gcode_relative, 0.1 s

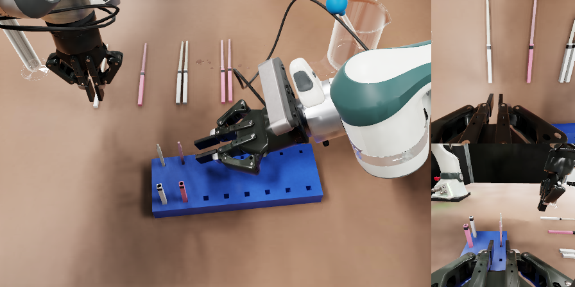R 384 65 66, -13 92 -37, 99 14 -1, 23. L 506 273 61, -16 -1 -99, 4 -100 0, 13. Camera 6 0 706, 52 6 -85, 5 -100 -5

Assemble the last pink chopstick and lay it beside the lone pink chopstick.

T1 G91 G1 X0.0 Y0.0 Z0.0 A0.0 B0.0 C0.0 S22.1
T2 G91 G1 X-16.2 Y-4.9 Z2.3 A0.0 B0.2 C0.0 S13.2
